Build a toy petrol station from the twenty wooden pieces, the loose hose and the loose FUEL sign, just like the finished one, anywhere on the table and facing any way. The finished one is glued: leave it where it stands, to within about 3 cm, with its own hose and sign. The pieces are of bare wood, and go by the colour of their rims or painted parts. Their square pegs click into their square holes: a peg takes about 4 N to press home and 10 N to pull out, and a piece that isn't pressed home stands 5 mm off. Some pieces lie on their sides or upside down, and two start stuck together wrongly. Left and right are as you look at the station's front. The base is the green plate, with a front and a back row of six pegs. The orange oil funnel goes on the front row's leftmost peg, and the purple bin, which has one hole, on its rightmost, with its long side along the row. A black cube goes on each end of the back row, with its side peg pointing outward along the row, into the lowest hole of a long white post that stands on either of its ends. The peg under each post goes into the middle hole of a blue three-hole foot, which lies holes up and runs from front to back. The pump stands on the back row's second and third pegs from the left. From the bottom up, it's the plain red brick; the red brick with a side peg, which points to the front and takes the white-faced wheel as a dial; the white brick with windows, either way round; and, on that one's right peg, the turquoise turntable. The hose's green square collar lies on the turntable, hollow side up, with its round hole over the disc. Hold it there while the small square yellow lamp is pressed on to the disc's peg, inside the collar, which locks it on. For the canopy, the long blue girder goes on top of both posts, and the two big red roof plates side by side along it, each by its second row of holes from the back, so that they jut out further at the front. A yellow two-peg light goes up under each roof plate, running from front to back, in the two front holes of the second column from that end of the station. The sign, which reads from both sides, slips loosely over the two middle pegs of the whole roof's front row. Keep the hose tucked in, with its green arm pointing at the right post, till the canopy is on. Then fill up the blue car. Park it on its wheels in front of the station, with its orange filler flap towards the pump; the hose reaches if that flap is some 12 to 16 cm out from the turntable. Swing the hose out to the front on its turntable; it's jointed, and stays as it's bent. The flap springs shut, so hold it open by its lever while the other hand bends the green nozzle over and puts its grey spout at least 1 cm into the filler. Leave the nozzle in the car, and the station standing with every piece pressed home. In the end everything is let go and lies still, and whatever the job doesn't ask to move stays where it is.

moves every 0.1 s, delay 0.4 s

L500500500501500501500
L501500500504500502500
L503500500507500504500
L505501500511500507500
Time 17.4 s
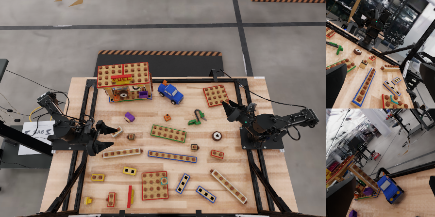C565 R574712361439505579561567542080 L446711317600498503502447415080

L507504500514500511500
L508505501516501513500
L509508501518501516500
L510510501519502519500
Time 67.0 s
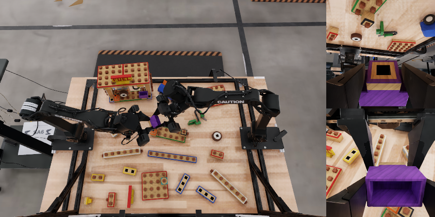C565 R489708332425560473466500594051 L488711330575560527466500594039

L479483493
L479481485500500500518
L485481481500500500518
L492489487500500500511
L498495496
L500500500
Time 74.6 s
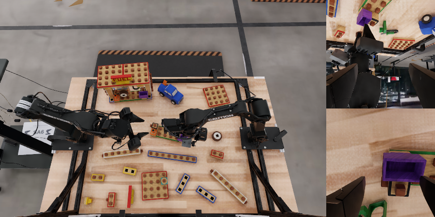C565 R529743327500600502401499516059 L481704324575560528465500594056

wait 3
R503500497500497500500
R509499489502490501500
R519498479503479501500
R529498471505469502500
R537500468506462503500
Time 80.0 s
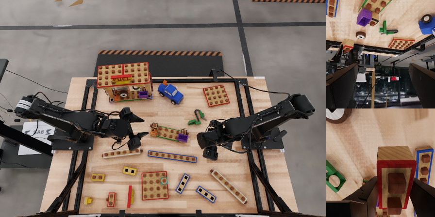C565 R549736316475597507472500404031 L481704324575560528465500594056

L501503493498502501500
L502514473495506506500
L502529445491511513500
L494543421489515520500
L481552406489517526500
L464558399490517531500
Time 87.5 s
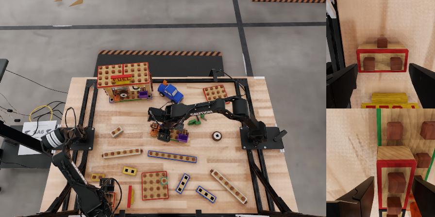C565 R498753341475597505477500403039 L438750251501600501500499600056

R506497499
hold
hold
hold
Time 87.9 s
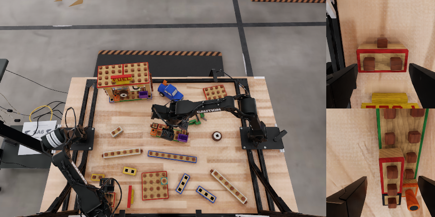C565 R504744340476597505471498404055 L438750251501600501500499600056

L500500500500500500512
L500500499500500500512
L500500500500500500507
hold
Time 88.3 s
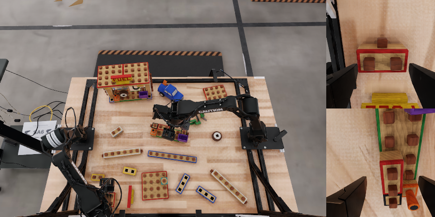C565 R504744340476597506471498404056 L438750251501600501500499600056

hold
hold
L500505500500500500512
L499508499499500500512
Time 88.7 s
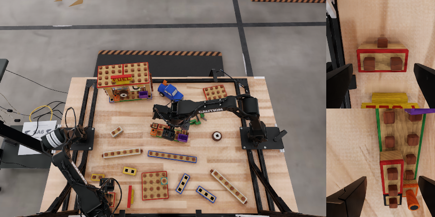C565 R504744340476597506471498404056 L438750251501600501500499600067

L499512500500500500508
L500514500
L500515500
L500515500
L500516500
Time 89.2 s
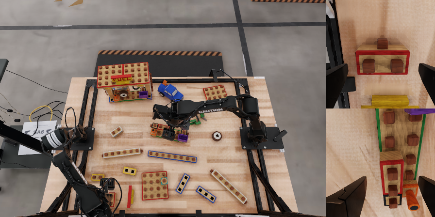C565 R504744340476597506471498404056 L438753251501600501499499600079

L500512500
L500506500500500501470
L499501501500500501470
L499500500500500500481
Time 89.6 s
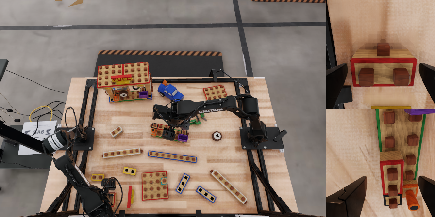C565 R504744340476597506471498404056 L438758251501600501499499600079

L500500500500500500487
L500500500500500500487
L500500501500500500487
L500482500
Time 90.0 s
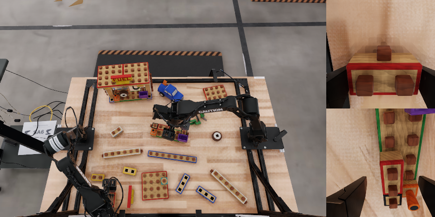C565 R504744340476597506471498404056 L438760251500600501499499600063

L499465500
L500451486495493500490
L500448474491486501490
L500447467489483502490
L499447467489483502490
L499467480493490501490
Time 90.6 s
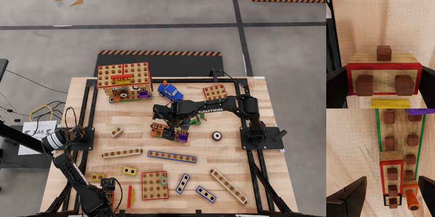C565 R504744340476597506471498404056 L438751250500600500498500600063

L500490494498497501490
hold
hold
hold
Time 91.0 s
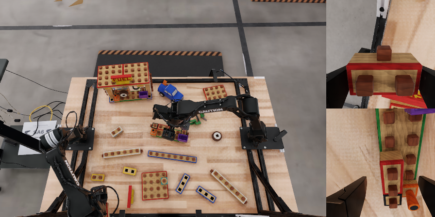C565 R504744340476597506471498404056 L438732238500599487477513596063

hold
R503500499499501499500
R512500498498505499500
R524499496496511498500
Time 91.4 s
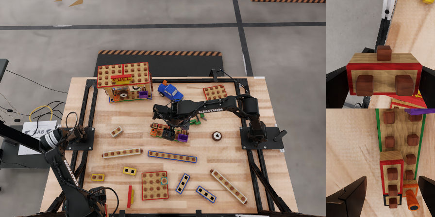C565 R505744340476597506471499404056 L438731238499599486476513596063

R537499494495516497500
R546499493494520496500
R555501492493522495500
R561504491493525494500
R566507490494527494500
R567510491495527494500
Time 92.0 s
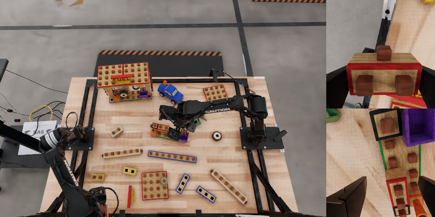C565 R516743339480598505456496410056 L438730238499599486476513596063

R566512491495526494500
R563514492495525494500
R556515493497523494500
R546514495498519495500
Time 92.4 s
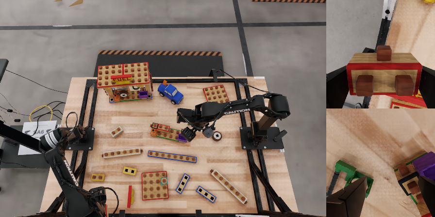C565 R540745336489599503427494432056 L438730238499599486476513596063

R535511496498514496500
R521507498499508498500
R508503499500503499500
hold
